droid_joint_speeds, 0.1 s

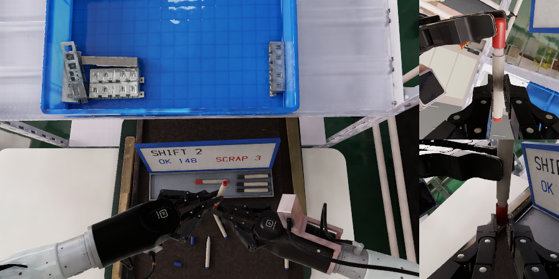R joints 54 -61 -33 43 -52 -70 13, 428 31 269, 28 93 -25, 74 -38 -56, 10. L joints -54 45 31 -72 59 59 151, 456 36 315, 38 -86 -35, 79 50 -36, 9. Camera 452 25 871, 22 6 -97, 5 -100 -5

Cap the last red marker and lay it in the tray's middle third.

[0.03, 0.03, -0.01, 0.05, -0.01, 0.00, 0.08, 1.00, 0.02, 0.00, -0.01, 0.02, -0.02, 0.01, 0.04, 1.00]
